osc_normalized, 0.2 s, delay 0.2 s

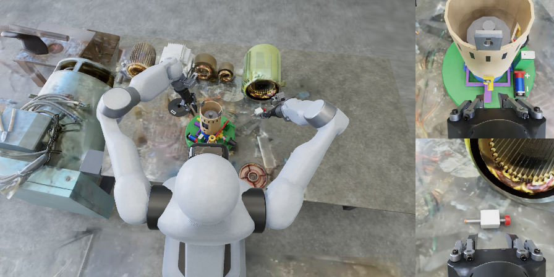R 647 -324 55, 46 23 -86, 45 -89 0, 51. L 565 74 168, -19 -32 -93, -87 50 0, 25. Camera -170 2 1291, 46 0 -89, 2 -100 1

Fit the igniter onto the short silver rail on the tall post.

[0.011, 0.006, -0.019, 0.010, -0.010, 0.003, -0.18, 0.000, 0.000, 0.000, 0.000, 0.000, 0.000, 0.42]
